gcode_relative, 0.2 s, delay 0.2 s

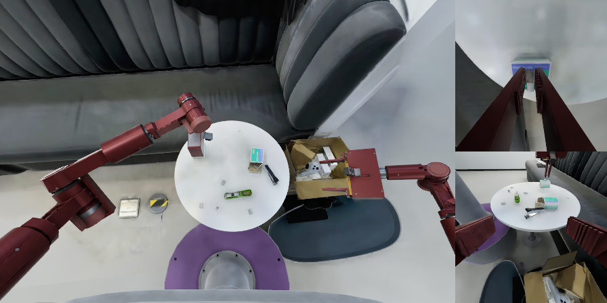R 405 -353 127, 7 88 -47, 100 -8 1, 92. L 546 112 74, -1 0 -100, -100 -4 1, 11. Base. Head 0 69. Camera 225 0 824, 36 0 -93, 1 -100 0

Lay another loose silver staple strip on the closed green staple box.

T2 G91 G1 X-0.8 Y-0.2 Z-3.5 A0.0 B0.0 C0.0 S6.0
